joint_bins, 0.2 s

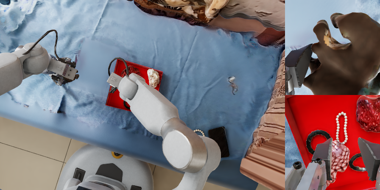R joints 41 87 -112 80 94 -33 -17, 477 24 119, 3 12 -99, 98 -20 0, 34. L joints -55 -49 123 -92 -49 11 42, 464 284 175, -1 -14 -99, -100 5 0, 75. Camera 404 -70 1315, 6 2 -100, 29 -96 0

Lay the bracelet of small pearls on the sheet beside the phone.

111 133 125 115 126 133 133 89 128 128 128 128 128 128 128 91
